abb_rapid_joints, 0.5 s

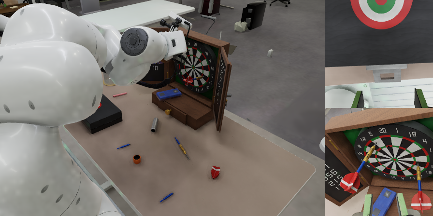R joints -2 -18 44 -136 58 188 -20, 530 -69 337, 80 40 -46, 29 -91 -29, 28. L joints -23 -44 -16 -166 -15 118 -21, 209 226 84, -11 1 -99, -6 -100 0, 64. Camera -81 -697 720, 54 61 -58, 75 -66 0
T_ROB_R: MoveAbsJ [-2.4,-17.6,44.0,-136.0,58.4,188.1,-19.9], vmax, fine, tool0;
T_ROB_R: g_MoveTo 28.2;
T_ROB_L: MoveAbsJ [-23.3,-43.6,-16.4,-165.9,-15.3,118.1,-21.0], vmax, fine, tool0;
T_ROB_L: g_MoveTo 64.2;

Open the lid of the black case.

T_ROB_R: MoveAbsJ [-41.5,-30.6,74.9,-124.4,46.4,168.1,16.7], vmax, fine, tool0;
T_ROB_R: g_MoveTo 28.4;
T_ROB_L: MoveAbsJ [-24.3,-38.6,-18.2,-170.4,-17.4,127.5,-20.9], vmax, fine, tool0;
T_ROB_L: g_MoveTo 59.8;
